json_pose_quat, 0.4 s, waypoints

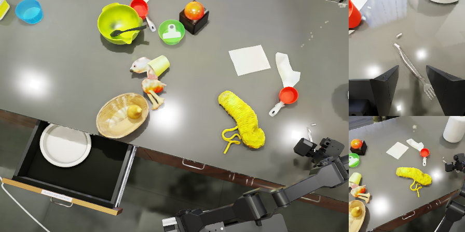R 157 -571 51, 46 -43 -78, -68 -74 1, 48. Camera 144 11 1011, 27 -6 -96, -22 -98 0
{"arm": {"position": [0.157, -0.571, 0.051], "rotation": [0.127, 0.879, -0.340, 0.310], "gripper": 0.048}}

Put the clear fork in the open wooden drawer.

{"arm": {"position": [0.171, -0.582, 0.013], "rotation": [0.123, 0.883, -0.333, 0.306], "gripper": 0.045}}
